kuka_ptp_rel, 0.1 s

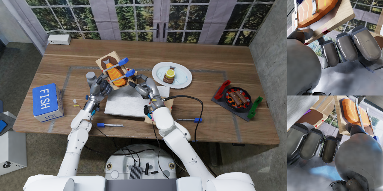R joints -66 -18 -28 -140 4 -44 -17, 497 44 266, 38 90 -19, -78 43 46, 8, tips -50 -151 232, -50 -167 231, -25 -143 134, -4 -144 128, 9 -151 122. L joints 64 15 3 -90 -57 -4 -30, 544 160 255, 14 -71 69, 81 -32 -49, 8, tips -75 150 218, -74 165 219, -40 140 131, -21 144 128, -4 149 121. Camera -2 -2 986, 50 -2 -86, -1 -100 1

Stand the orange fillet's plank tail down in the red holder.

R: PTP_REL {A1 -0.04, A2 -0.02, A3 -0.02, A4 0.02, A5 0.00, A6 -0.09, A7 0.01}
R: GRIP(0.0)
L: PTP_REL {A1 0.01, A2 0.10, A3 -0.06, A4 0.04, A5 -0.07, A6 0.02, A7 -0.01}
L: GRIP(38.3)
L: SET_thumb({thumb_x -5.5, thumb_y -8.9, thumb_z 3.3})
L: SET_index({index_x -4.7, index_y 9.0, index_z 2.8})
